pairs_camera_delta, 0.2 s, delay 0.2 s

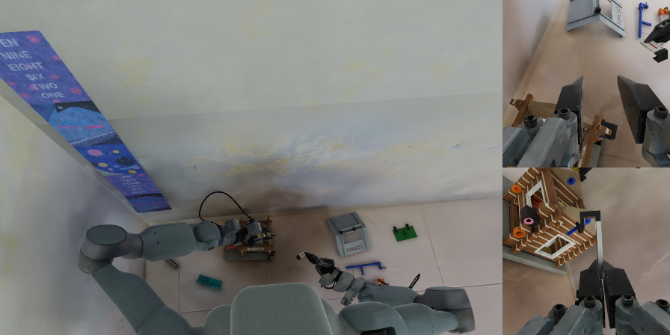R 230 363 1354, -77 -48 41, 22 -81 -54, 3. L 74 272 1303, 78 12 61, 30 79 -53, 27. Camera 1572, -1 -41 -91

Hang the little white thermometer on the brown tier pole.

R: position x=-35 y=-38 z=-1 rotation rx=+2.3 ry=-0.3 rz=+12.1 grip=-3 | L: position x=+0 y=+0 z=+0 grip=+1
